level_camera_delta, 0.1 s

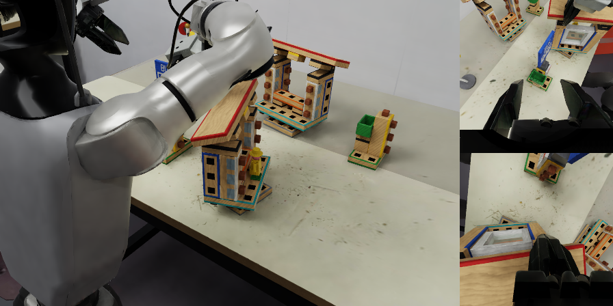R -30 358 737, -5 97 23, 28 -21 94, 0. L -221 290 829, 75 65 -5, -9 3 -100, 49. Camera 541, 0 55 83, 100 0 0

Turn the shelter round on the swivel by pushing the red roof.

R533498515502500497500 L500500500500500500501
